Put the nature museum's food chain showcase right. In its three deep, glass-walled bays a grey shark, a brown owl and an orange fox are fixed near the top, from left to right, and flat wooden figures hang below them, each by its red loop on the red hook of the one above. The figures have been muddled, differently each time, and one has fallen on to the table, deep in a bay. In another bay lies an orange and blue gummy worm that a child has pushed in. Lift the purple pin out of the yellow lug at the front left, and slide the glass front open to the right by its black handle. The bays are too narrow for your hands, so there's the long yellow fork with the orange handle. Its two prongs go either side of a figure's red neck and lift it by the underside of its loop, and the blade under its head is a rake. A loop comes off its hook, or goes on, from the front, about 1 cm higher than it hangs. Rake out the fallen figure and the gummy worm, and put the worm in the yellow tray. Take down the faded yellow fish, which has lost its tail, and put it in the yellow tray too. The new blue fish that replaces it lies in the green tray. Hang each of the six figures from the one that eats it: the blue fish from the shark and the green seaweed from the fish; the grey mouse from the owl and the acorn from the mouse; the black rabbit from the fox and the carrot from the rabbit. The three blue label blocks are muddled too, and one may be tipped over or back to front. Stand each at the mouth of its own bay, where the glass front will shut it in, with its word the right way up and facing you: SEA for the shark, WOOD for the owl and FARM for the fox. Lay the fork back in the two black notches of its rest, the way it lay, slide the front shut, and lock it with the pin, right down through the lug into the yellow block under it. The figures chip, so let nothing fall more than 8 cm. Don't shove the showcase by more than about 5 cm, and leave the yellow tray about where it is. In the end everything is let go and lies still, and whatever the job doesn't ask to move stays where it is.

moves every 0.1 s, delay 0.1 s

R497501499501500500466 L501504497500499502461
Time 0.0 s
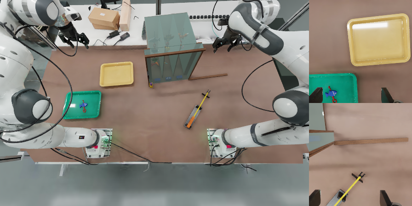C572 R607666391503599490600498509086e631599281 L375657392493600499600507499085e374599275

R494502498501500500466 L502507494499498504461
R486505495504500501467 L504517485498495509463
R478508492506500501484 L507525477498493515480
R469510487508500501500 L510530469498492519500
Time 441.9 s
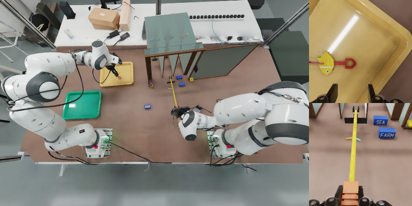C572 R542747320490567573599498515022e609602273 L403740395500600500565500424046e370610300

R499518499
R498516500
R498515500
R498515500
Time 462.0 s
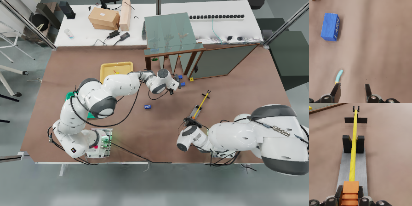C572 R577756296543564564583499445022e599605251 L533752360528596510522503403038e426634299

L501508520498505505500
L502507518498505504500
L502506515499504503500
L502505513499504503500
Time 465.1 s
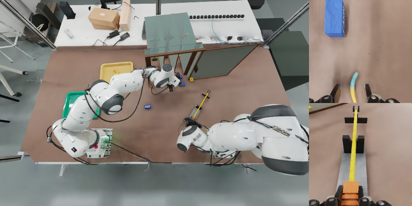C572 R577756296543564564583499445022e599605251 L532762369519598503512501401038e430649306

L504509502501503498500
L504509502501502498500
L504507502
L504505502
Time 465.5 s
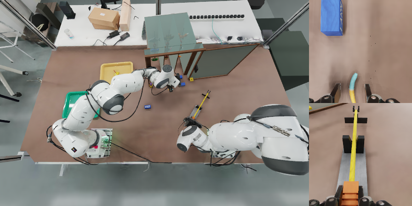C572 R577756296543564564583499445022e599605251 L532764369519598503511501401038e431651306

L504502502
L503500502
L503500502
L503500502
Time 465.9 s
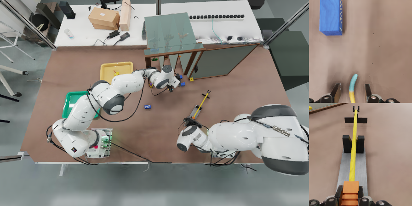C572 R577756296543564564583499445022e599605251 L533765369519598503511501401038e431652306

L502500501
hold
hold
hold
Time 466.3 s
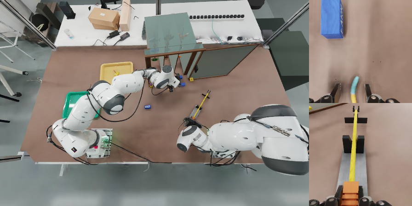C572 R577756296543564564583499445022e599605251 L533765370520598504510502400038e431652306

hold
hold
L499500499500500500462
L499500499500500500462
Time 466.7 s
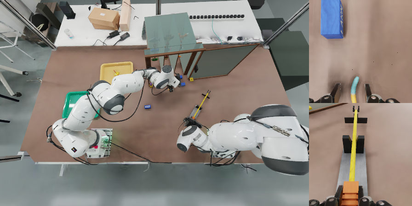C572 R577756296543564564583499445022e599605251 L534765370520598504510502400037e431652306

L499500499500500500463
L498501499500500500480
L498501499500500500495
L498501500500500500495
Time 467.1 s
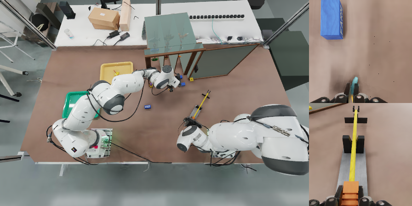C572 R577756296543564564583499445022e599605251 L534765369521598504510502400005e431651306

L498501500500500501495
L498501500
L498501500
L498501500
L498501500
L498501500
L498501500
L498501500
L498501500
L498501500
L498500500
L498500500
L498500500
L498500500
L498500500
L497495498
L497489497
L494475491
L493462485
L495462486
L491459478
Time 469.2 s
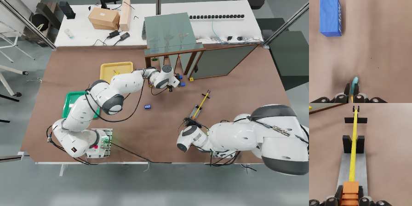C572 R577756296543564564583499445022e599605251 L532761368519598503509502400005e429647305

Re499501492 L487460471
Re499501491 L483460464
L488466469500497497495
R500503497 L485466469500496497495
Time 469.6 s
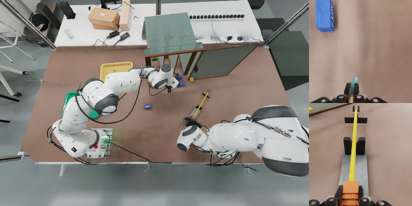C572 R577755297543563565584500445022e599604251 L527754362517598503507502400005e426638302

R501504497 L481467469500496497495
R501504498 L477466467499495497495
R501503499 L484471474499496496495
R501502499 L479471476499494496495
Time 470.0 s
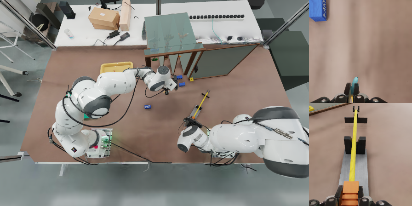C572 R577755297542564565584499446022e600604250 L520747355515599504508503400005e421627297

R500502499e497503489 L475472478498493496495
Re497503487 L470472477498492496495
L477475480499494496495
R500502501 L475474482499493496495
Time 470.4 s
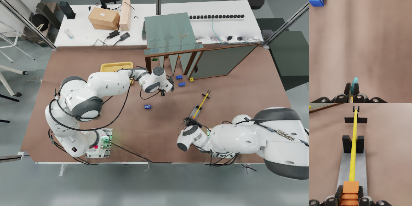C572 R577755296543565563583499445022e600604248 L509742350513599504512502401005e415618291

R501503502 L472474483499493497495
R501503503 L468474483499492497495
R500502503 L476477486499493496495
Re498503489 L474477489499493496495
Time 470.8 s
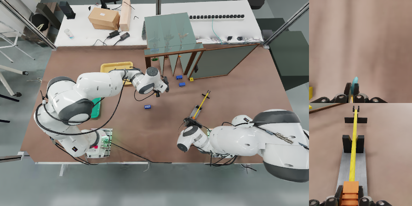C572 R578756296543564564583499445022e599605247 L499739347511599504516502401005e409612287

Re499502488 L471477493499492496495
L467477495499492497495
R499499499 L475479496500494497495
L474480501500494497495
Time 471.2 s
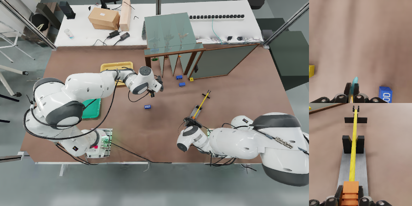C572 R578756296543563564583499444022e599606244 L488736345509600503521501402005e403607283

L472482505500494497495
Re501501492 L467483509499494498495
Re501501489 L476484508499495497495
L476485512499496497495
